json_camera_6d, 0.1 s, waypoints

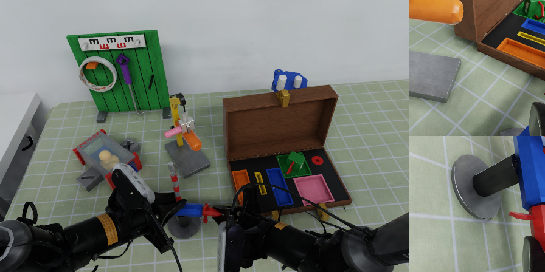R 30 149 569, -63 -10 77, 5 -99 -9, 15. L -51 123 549, 73 -17 66, 63 56 -54, 9. Camera 588, -5 -66 -75
{"right": {"position": [0.030, 0.149, 0.569], "rotation": [-0.776, 0.022, -0.630, 0.046, -0.995, -0.090], "gripper": 0.015}, "left": {"position": [-0.051, 0.123, 0.549], "rotation": [0.280, -0.810, -0.516, 0.626, 0.561, -0.541], "gripper": 0.009}}

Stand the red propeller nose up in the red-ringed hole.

{"right": {"position": [0.029, 0.138, 0.579], "rotation": [-0.665, 0.129, -0.736, -0.100, -0.991, -0.084], "gripper": 0.000}, "left": {"position": [-0.051, 0.124, 0.549], "rotation": [0.282, -0.806, -0.521, 0.622, 0.567, -0.540], "gripper": 0.000}}
